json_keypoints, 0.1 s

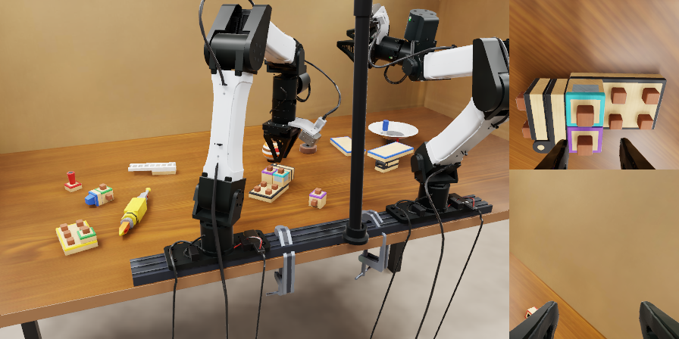R 304 -176 361, 80 58 14, 49 -77 41, 51. L 242 21 99, 0 4 -100, -67 74 3, 33. Camera -722 420 517, 87 -30 -40, -33 -95 -1
{"right": {"points": [207.9, -245.0, 345.0, 287.2, -148.2, 346.9, 321.7, -203.1, 376.0]}, "left": {"points": [242.4, 16.6, 218.7, 224.4, 40.4, 99.6, 259.8, 1.6, 98.1]}}

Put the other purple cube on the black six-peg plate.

{"right": {"points": [205.1, -264.1, 344.5, 300.6, -183.1, 343.5, 326.7, -245.2, 367.6]}, "left": {"points": [238.3, 4.7, 230.3, 203.3, 34.9, 111.6, 269.7, -18.2, 109.0]}}
